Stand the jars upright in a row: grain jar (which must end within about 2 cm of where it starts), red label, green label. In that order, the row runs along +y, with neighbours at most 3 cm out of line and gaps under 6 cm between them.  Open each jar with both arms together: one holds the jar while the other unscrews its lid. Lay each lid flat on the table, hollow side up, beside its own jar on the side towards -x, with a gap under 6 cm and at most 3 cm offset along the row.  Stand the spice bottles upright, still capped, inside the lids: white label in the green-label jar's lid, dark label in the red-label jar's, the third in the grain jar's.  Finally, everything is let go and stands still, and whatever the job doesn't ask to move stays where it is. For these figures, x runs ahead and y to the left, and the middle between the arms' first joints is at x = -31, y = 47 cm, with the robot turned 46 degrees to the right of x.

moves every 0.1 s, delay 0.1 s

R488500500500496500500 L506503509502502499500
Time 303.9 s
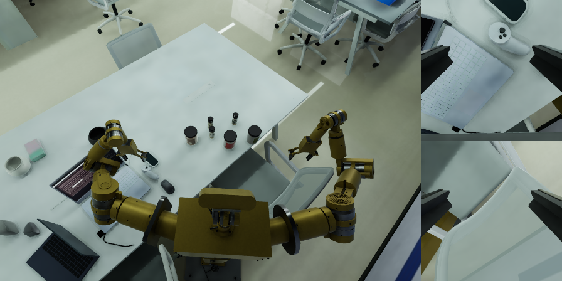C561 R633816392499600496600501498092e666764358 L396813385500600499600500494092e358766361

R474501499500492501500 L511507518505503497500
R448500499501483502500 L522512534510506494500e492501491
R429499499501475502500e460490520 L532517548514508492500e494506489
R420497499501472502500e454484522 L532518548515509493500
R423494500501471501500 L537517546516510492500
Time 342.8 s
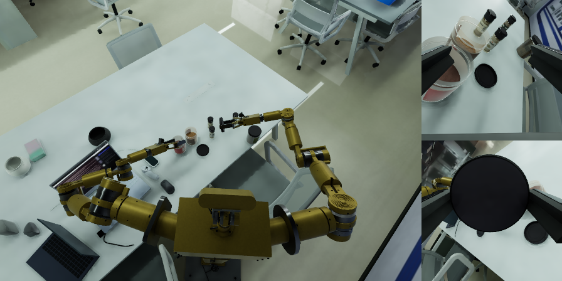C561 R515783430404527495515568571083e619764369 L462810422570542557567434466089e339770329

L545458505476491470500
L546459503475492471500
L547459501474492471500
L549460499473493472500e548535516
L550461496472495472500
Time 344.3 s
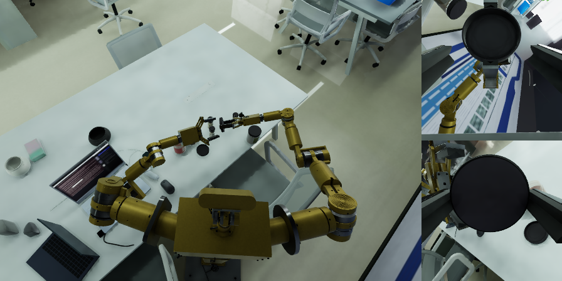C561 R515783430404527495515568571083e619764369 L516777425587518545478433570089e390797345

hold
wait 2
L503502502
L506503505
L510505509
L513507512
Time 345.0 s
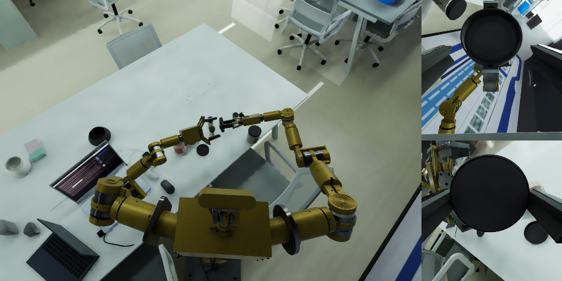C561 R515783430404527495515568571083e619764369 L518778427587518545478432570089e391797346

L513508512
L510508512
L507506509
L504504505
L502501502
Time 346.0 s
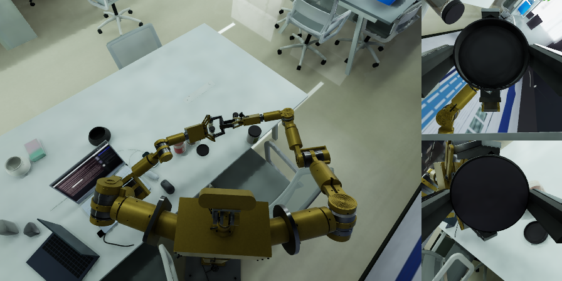C561 R515783430404527495516568571083e619764369 L524782432587518545478432570083e396796348

L500500500500500500460
hold
R500500500500500500514
R500500500500500500508
R500500500500500500508
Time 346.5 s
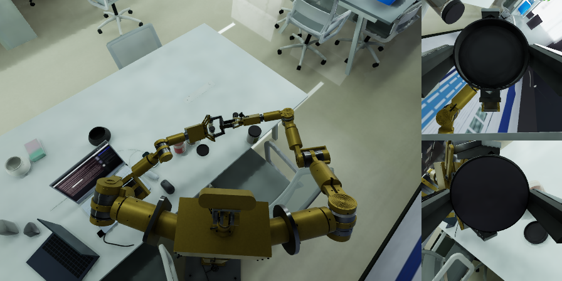C561 R515783430404527495515568571085e619764369 L524782432587518545478433570083e395796348

hold
L493501500
L487503499
L477513497504500505490
L469520494507500509490
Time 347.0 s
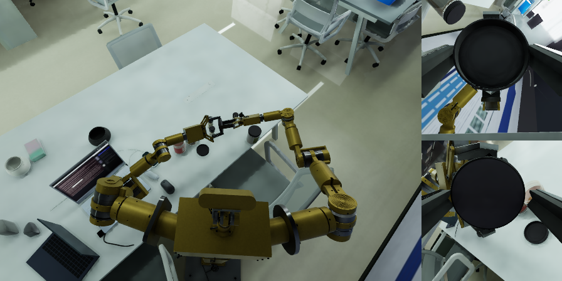C561 R515783430404527495515568571090e619764369 L520783431587518545479431569083e392796348

R505496500501502498500 L470531491512500518490
R510492500501504496500 L475539488517501526490
R522490500503509491500 L478539486518503528490
R531486500504514488500 L478540485518505530490
R537491499506515486500 L478539485518507530490
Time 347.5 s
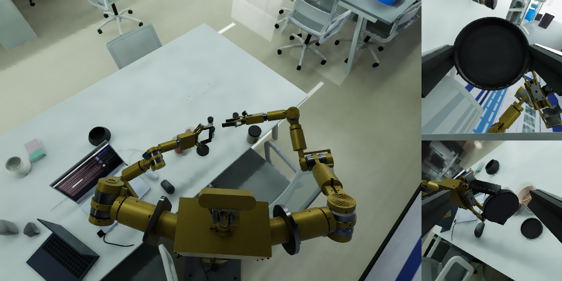C561 R520777430407535506529566569090e626770366 L506801426578538551513412545083e382795345

R539494500506516485500 L478537485517508530490e495497501
R538498501506516485500 L477537485515509531490e498496505
R537502501506516486500 L479535483513510530490
R537508501506516486500 L477534485513512531490
R537513501505516486500 L476534485511513531490
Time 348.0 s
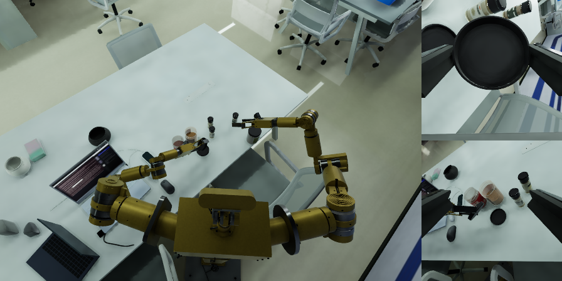C561 R540776430426556536566549557090e643771363 L493822418558561554568427510082e379792348

R536518501505516486500 L475532486510514530490
R535522501506516486500 L476531485509516530490e509494512
R534530500506516486500 L475532484506517531490e512496512
R533535499505516487500 L477531483504517530490
R531542498504515487500 L483530490503515523490
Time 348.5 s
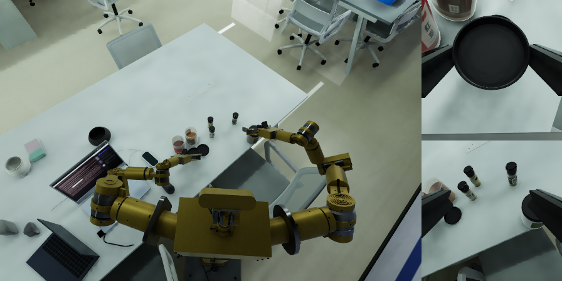C561 R561789430460568561591525533090e647770362 L477841410532578554594479474082e382788354

R533548499505515486500 L488532496502512518490
R533550504506514486500e499499499 L493527501501505510490e505506495
R526552503505512488500 L500520503e502509490
R514544504502507493500 L501515499
R504536506500503497500 L499508499
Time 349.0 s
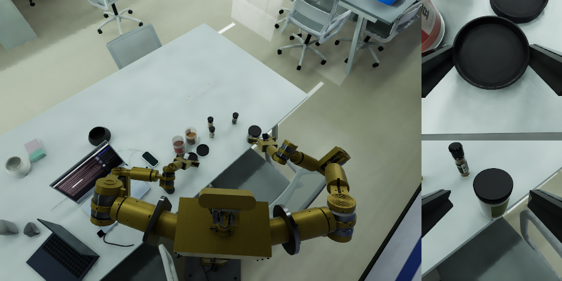C561 R577814432493568573600502508090e648770361 L473854409522582553592500461082e386788356

R503522508 L500503499
R500513504e502496502
R500505502e502491505 L500500500500500500514
R501500502 L500500500500500500509e500505494
L500500500500500500508e500505494
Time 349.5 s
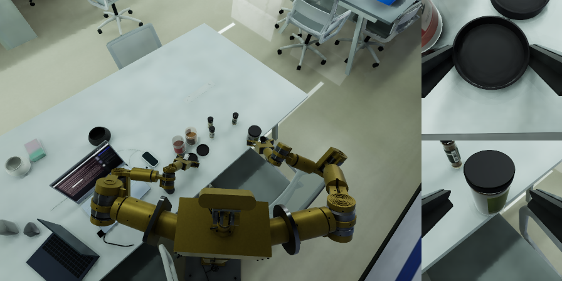C561 R578823434496568573600500505090e647773360 L473855409522582553592500461084e386788355

hold
hold
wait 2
R499504504
R499508509
R498517517
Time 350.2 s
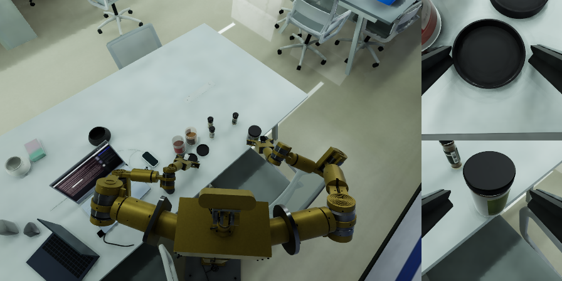C561 R577824436496568573600500505090e647773360 L474855409522582552592500461089e386789354

R497525524
R498528524
R498527524
R498523521
R499520518
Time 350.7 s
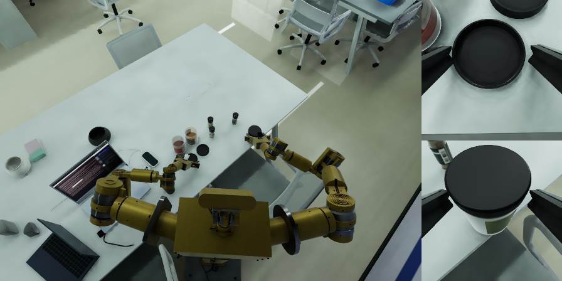C561 R577835449496568574600500505090e645775358 L474855409523582552592500461089e386789354

R499513511
R500507505
R499503502
hold
R499499500500500500460
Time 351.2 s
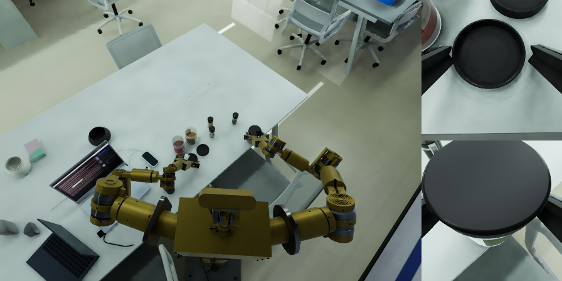C561 R577840453496568573600500505090e643776358 L474855409522582552592500461089e386789354

R500499500500500500460
R500500500500500500460
R499500500500500500460
R499500500500500500460
hold
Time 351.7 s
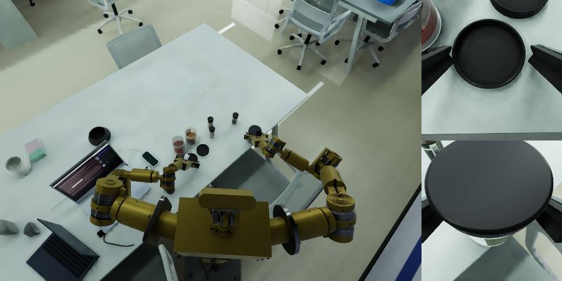C561 R576840453496568573600500505082e644775358 L474855409522582552592500461089e386789354

R499491500
R499484499
R497479486499493500490
R494475473498488500490
R489480467499484499490
R478488462500479499490
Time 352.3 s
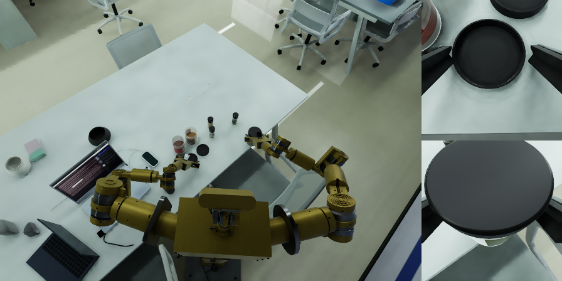C561 R573832444487570570598500518082e649772359 L474855409522582552592500461089e386789354

R466493466500478500490
R457495473500478500490
R444496481501479501490
R435498486501480501490
R446511491501485501490
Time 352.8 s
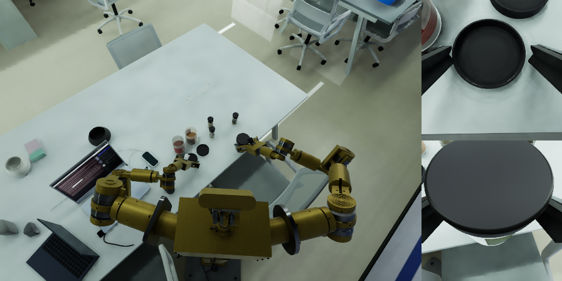C561 R548830430460570559582499557082e654769360 L474855409522582552592500461089e386789354

R460521497501490502490
R480526496500495501490
R496525497
R501517498
R500508499
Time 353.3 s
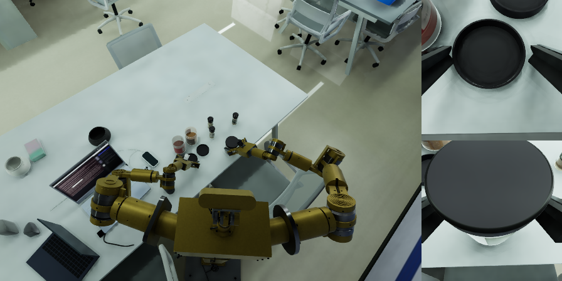C561 R535840429452569554574500567082e647773360 L474855409522582552592500461089e386789354

R499503500
hold
R500500499500500500514
R500500499500500500509
R500500500500500500508
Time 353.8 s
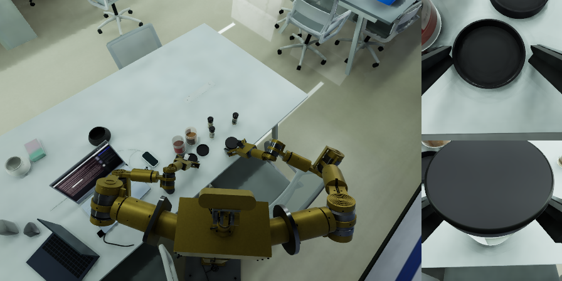C561 R535840429451568554574500567084e646773359 L474855409522582552592500461089e386789354

hold
hold
hold
R503495497 L498496499
R506491493 L496492498
R514482487 L497485496
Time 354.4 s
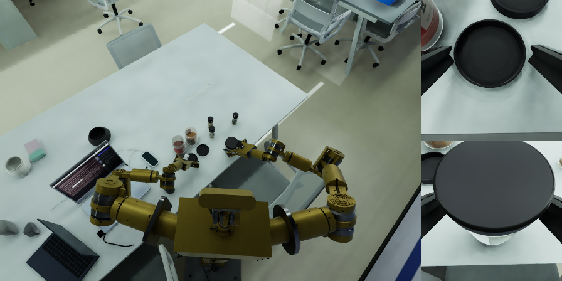C561 R535839428451568554574500567089e648773359 L473854409522582553592500461089e386789354

R521474481 L497479493
R523470480501500499500 L512476495503504497500e502504496
R523469480501499498500 L525475497505507495500e504506494
R512471484500495493500 L539477499507510493500
R506475489499492487500 L551477504510514492500
